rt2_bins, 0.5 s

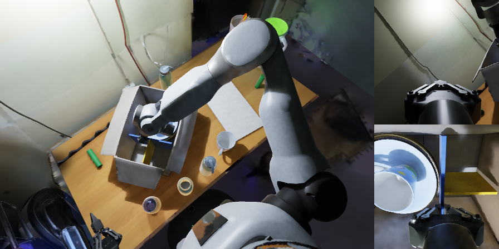R 500 -10 127, 28 21 -94, -61 79 -1, 7. L 316 260 291, 99 -8 10, 1 -75 -66, 0. Camera 147 11 963, 30 -25 -92, -63 -77 0

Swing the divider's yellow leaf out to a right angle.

0 127 128 116 128 128 127 255 128 128 128 128 128 128 255
